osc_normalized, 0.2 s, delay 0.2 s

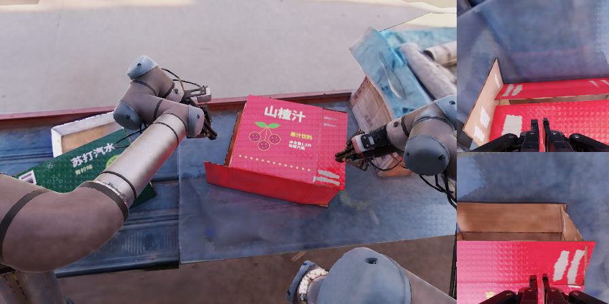R 441 -341 221, 14 48 -87, -95 30 1, 8. L 577 34 181, -25 -58 -77, 92 -39 0, 7. Camera 60 25 995, 48 -4 -87, -8 -100 0

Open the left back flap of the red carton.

[0.066, 0.033, 0.011, -0.034, 0.009, -0.001, 0.99, 0.041, -0.022, -0.028, -0.042, 0.018, -0.015, 0.85]
